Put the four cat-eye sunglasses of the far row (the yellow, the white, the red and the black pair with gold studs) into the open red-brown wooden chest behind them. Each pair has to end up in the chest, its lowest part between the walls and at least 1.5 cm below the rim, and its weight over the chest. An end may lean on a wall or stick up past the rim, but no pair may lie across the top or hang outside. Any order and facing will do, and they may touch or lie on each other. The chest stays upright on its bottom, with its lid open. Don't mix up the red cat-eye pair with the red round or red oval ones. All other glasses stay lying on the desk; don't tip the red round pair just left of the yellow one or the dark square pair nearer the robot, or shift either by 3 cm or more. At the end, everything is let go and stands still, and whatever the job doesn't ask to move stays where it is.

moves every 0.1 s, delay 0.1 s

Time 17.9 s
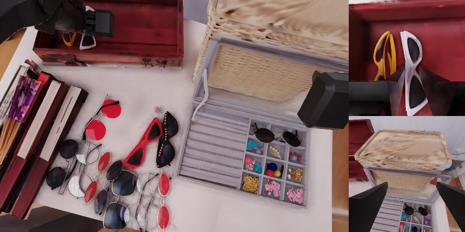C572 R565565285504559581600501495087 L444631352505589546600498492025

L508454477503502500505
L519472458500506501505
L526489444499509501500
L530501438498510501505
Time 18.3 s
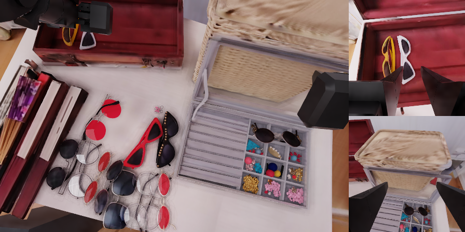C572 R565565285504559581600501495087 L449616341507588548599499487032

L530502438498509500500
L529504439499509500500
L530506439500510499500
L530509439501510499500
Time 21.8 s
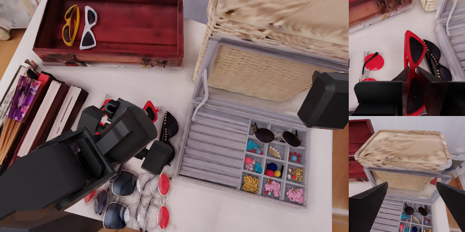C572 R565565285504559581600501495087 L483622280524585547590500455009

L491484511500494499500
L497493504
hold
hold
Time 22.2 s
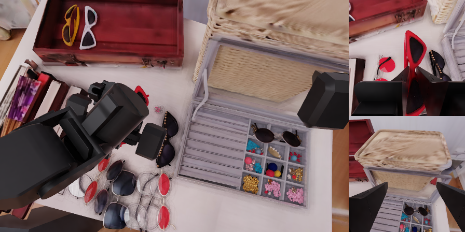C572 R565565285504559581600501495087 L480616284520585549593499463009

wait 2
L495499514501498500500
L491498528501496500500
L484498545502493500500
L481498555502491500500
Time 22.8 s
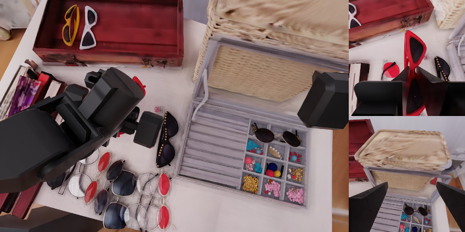C572 R565565285504559581600501495087 L478616291519584550594499466009

L478498562502490500500
L479498562502490499500
L479498561502490499500
L478497561503490500500
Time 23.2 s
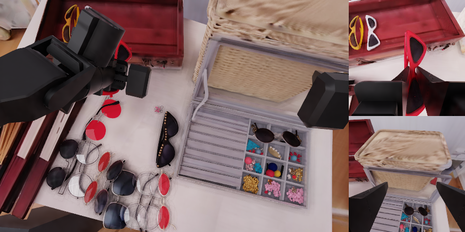C572 R565565285504559581600501495087 L469615315512583555598499479009

L478498561503490500500
L478498561502490500500
L479500559502490500500
L480502557502489500500
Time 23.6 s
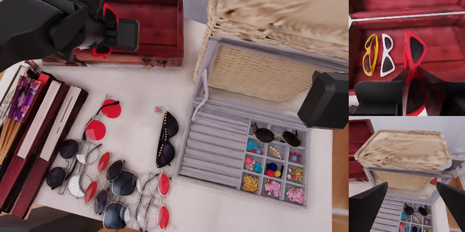C572 R565565285504559581600501495087 L461615339504581559600500493009

L487519540498494500500
L492534524495498499500
L496538511494500500500
L500535504494500500500
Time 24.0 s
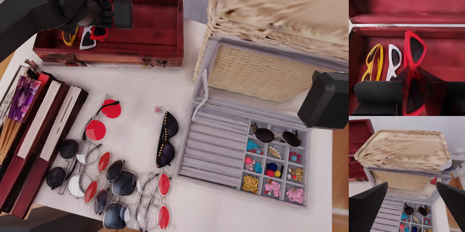C572 R565565285504559581600501495087 L456625353500583556600499501009

L501524501497500500500
L500518501
L500511501500500500517
L500505500500500500517
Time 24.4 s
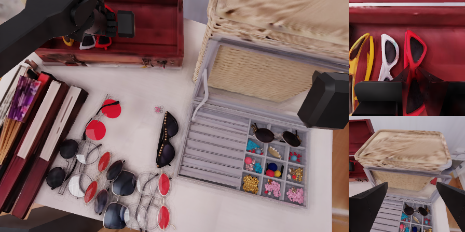C572 R565565285504559581600501495087 L456634353500585553600499500012

L500501500500500500512
hold
hold
hold
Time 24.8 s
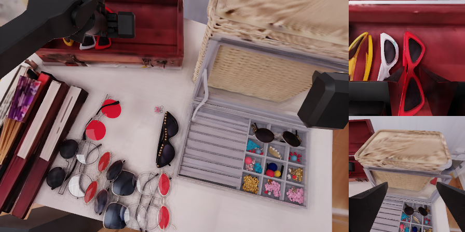C572 R565565285504559581600501495087 L456634354500585553600499500025

hold
L500485498501500500500
L499469496503499500500
L504458485503500500505
L510456476502501500505
L522473458498502500508
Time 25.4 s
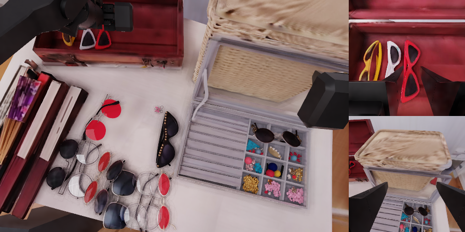C572 R565565285504559581600501495087 L457622350500583555600500500029

L529489445494503500505
L533499438493503500508
L533502438493503500500
L532504439495503500505
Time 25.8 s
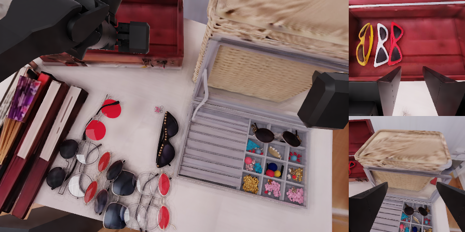C572 R565565285504559581600501495087 L469616329502587550600500496039

L532506439496503500500
L532508439497503500500
L532510440498503499500
L532511440498503499500
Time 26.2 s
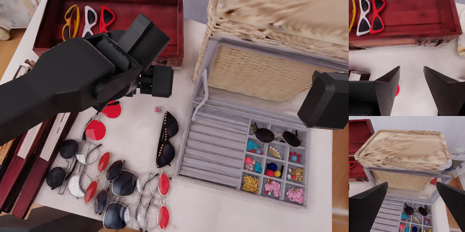C572 R565565285504559581600501495087 L482618305504589545600500492041

L532511440498503500500
L532510441499503500500
L531511442499503500500
L524509455
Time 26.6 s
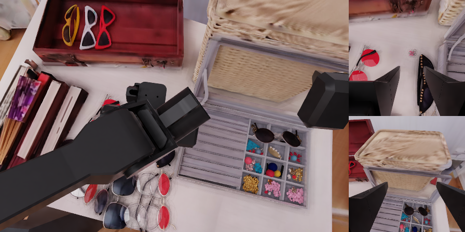C572 R565565285504559581600501495087 L495622281506590544599500488041

L517506467499501500500
L507503485
L503501494
hold
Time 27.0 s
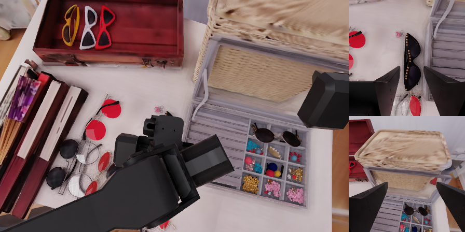C572 R565565285504559581600501495087 L501624270506590543599500486041

hold
hold
L500512506
L501524511
L500525511
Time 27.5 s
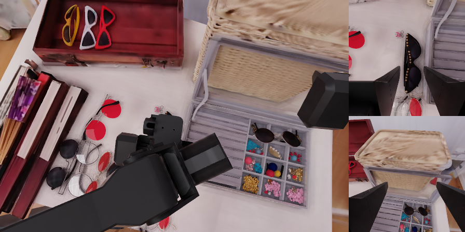C572 R565565285504559581600501495087 L501627271506590543599499487041

L502519507
L501517504
L501517504
L500511501500501500466
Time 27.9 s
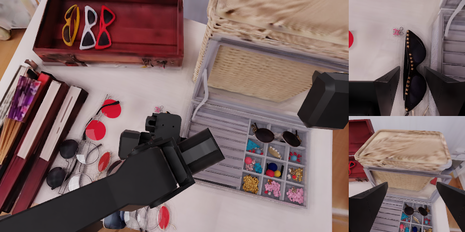C572 R565565285504559581600501495087 L501635274506590543599500487041

L500503500500501500466
L500500500500500500480
L500500500500500500495
hold
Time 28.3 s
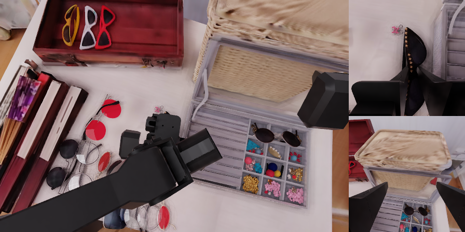C572 R565565285504559581600501495087 L501637274507590543599500486012

hold
L500487503
L500473507
L492458517501499499490
L483452524501498500490
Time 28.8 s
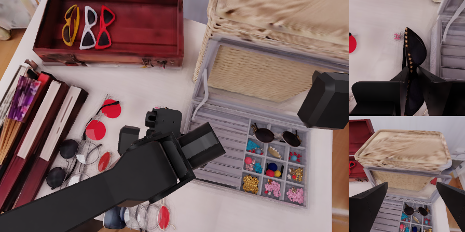C572 R565565285504559581600501495087 L500630277507590543599499486012

L480460525500497500490
L483470521500497500490
L491486511
L497494504
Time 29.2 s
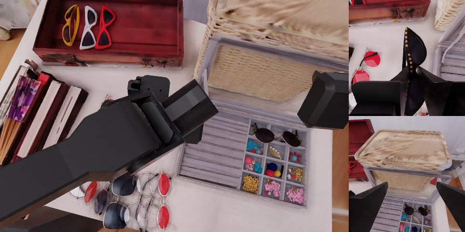C572 R565565285504559581600501495087 L494616285505590544599499490012

hold
hold
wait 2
L495499514501500500490
L490498526503499500490
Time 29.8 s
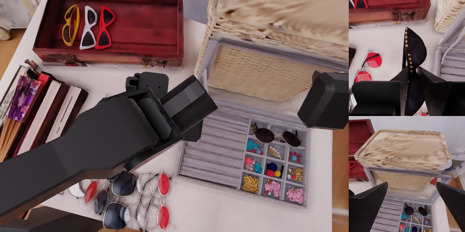C572 R565565285504559581600501495087 L494615286505590544599499490012

L483496544506498500490
L479495554507498500490
L477494559508498500490
L477493560508498500490
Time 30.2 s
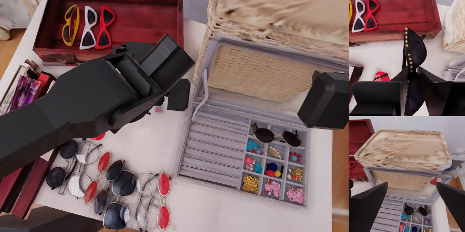C572 R565565285504559581600501495087 L487614304504586550600500492012

L479493559508498500490
L478494560508498500490
L478494560508498500490
L478494560508498500490
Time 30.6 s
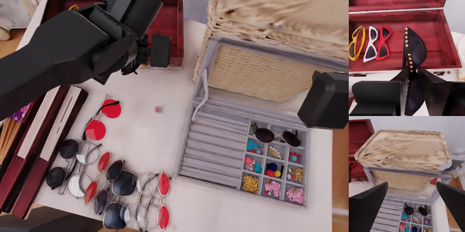C572 R565565285504559581600501495087 L478612328503580559600500495012

L479497556507497500490
L481502552507498500490
L488520535501499500490
L494535520496500500490
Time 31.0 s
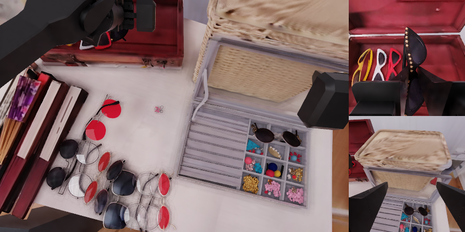C572 R565565285504559581600501495087 L469613349501575566600501498012

L499538508494500500490
L500533504495500500490
L499523502496500500490
L500517501
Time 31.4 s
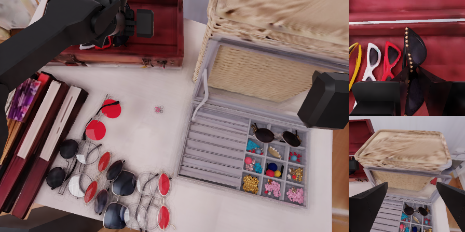C572 R565565285504559581600501495087 L468627352501580561600501498012

L501509500499500499517
L501504500499500499517
L500500500500500500516
hold
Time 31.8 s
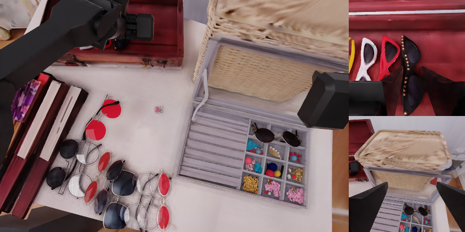C572 R565565285504559581600501495087 L468631352502581559600500498030

hold
hold
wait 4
L500485497
L499470494502500500500
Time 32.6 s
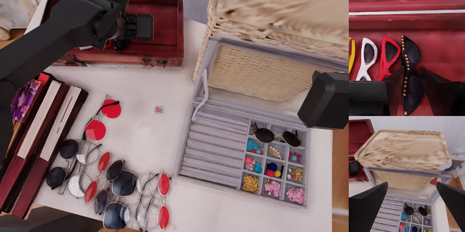C572 R565565285504559581600501495087 L468630352501581559600500498028

L493455485504499499519
L488452476504499499519
L480456464502500500534
L475459457501500500525
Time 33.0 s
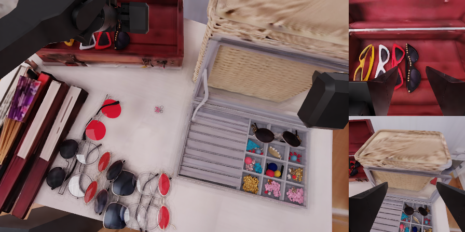C572 R565565285504559581600501495087 L465613345502578562600499498054

L477470464501500500527
L483478475501500500509
L492490488500500500506
L497497496
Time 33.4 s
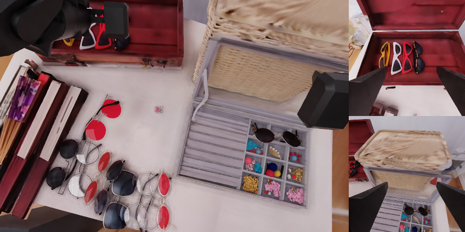C572 R565565285504559581600501495087 L458601333502577564600499498087

hold
hold
hold
hold
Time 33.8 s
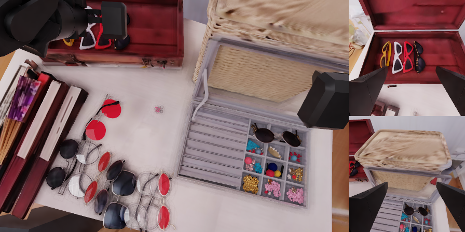C572 R565565285504559581600501495087 L457600332502577564600499498086

hold
hold
hold
hold
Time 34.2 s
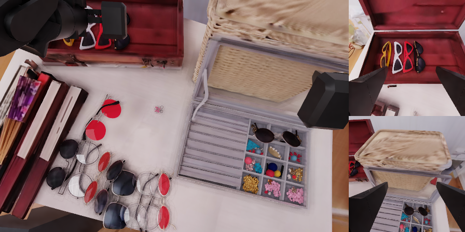C572 R565565285504559581600501495087 L457601332502577564600499498086

hold
hold
hold
hold
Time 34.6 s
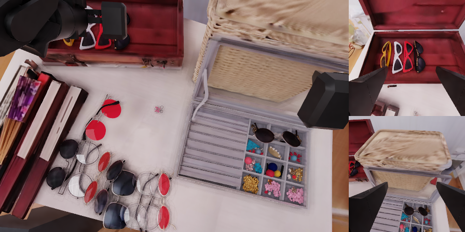C572 R565565285504559581600501495087 L457601332502577563600499498086

done
